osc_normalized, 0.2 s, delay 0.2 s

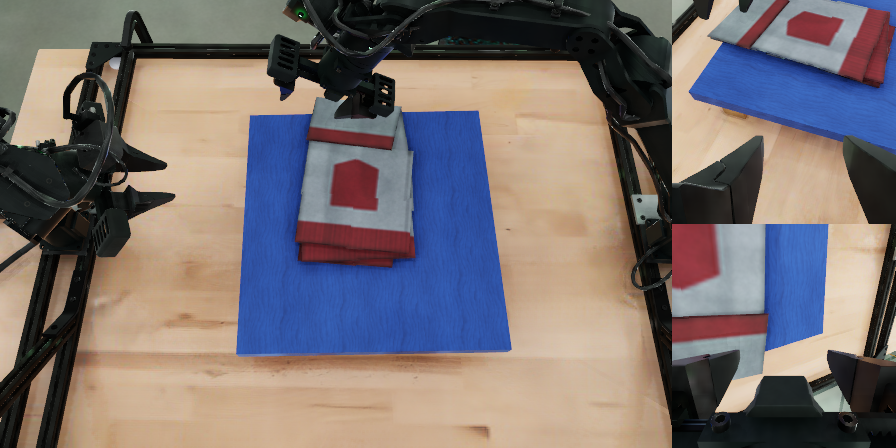R 157 79 149, 7 46 -88, 3 88 47, 80. L -2 256 208, 29 -71 -64, -94 -35 -3, 39. Camera -309 22 801, 39 2 -92, 2 -100 -2

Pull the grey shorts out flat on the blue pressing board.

[0.005, -0.003, -0.011, -0.007, 0.016, -0.019, -1.00, 0.000, 0.000, 0.000, 0.000, 0.000, 0.000, 0.01]
